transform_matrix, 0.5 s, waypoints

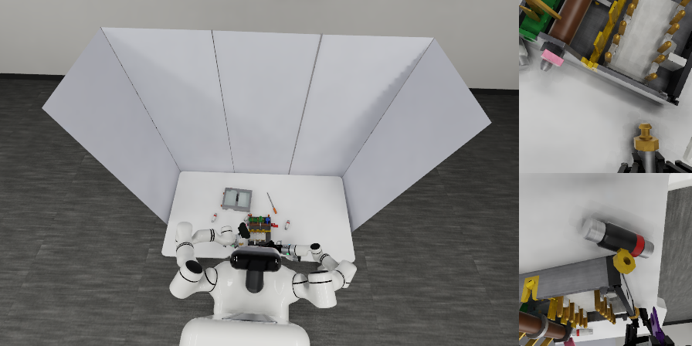R 223 -30 88, 10 86 -50, -99 15 6, 7. L 239 127 21, 4 -8 -100, -87 -50 0, 17. Camera -82 -11 1504, 50 2 -87, 6 -100 1
right matrix: -0.130 -0.986 0.103 0.223 -0.486 0.154 0.860 -0.030 -0.864 0.062 -0.499 0.088; gripper: 0.007
left matrix: 0.496 -0.867 0.044 0.239 -0.863 -0.498 -0.081 0.127 0.092 0.002 -0.996 0.021; gripper: 0.017

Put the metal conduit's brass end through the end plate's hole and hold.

right matrix: 0.017 -0.999 -0.031 0.256 -0.632 -0.035 0.774 -0.018 -0.775 0.006 -0.632 0.092; gripper: 0.000
left matrix: 0.545 -0.837 0.040 0.233 -0.830 -0.546 -0.115 0.125 0.119 0.029 -0.992 0.074; gripper: 0.003
